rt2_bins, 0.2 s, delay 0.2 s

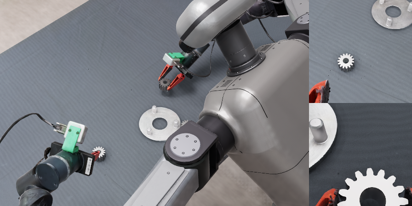R 401 -148 49, 15 81 -57, 98 -19 -1, 42. L 270 307 273, 30 -74 -61, -93 -38 0, 61. Camera -291 652 1247, 43 -46 -78, -73 -68 0

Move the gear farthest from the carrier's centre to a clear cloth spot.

0 128 128 128 128 128 128 255 128 128 128 128 128 128 96
